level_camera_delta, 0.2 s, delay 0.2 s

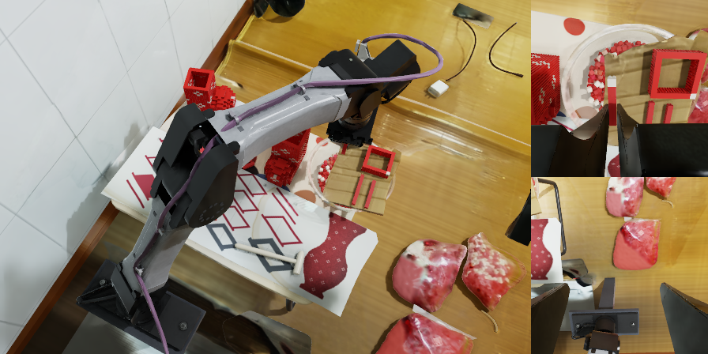R 362 488 155, 24 86 45, 89 0 -46, 87. L 166 674 415, 18 90 39, 95 -5 -32, 7. Camera 800, 1 89 45, 100 -1 0

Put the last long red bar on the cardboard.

R500500500500500500500 L519533490494506506493
